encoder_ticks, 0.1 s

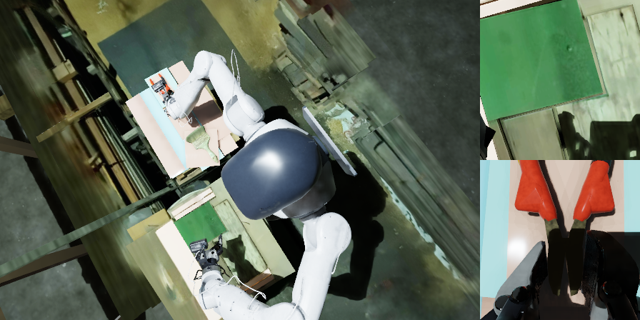R joints 64 12 -101 -84 72 42 -44, 201 -734 43, 4 -77 -64, -100 -5 0, 26. L joints -28 -60 53 -86 31 -44 21, 401 70 222, -19 -68 -71, -97 26 0, 112. Camera 175 -4 1297, -9 -14 -99, -84 55 0
2779,2182,896,1092,2866,2522,1545,26,1730,1360,2651,1068,2403,1550,2288,112

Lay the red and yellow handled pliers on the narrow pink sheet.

2779,2182,896,1092,2867,2522,1545,0,1730,1360,2651,1068,2403,1550,2288,112
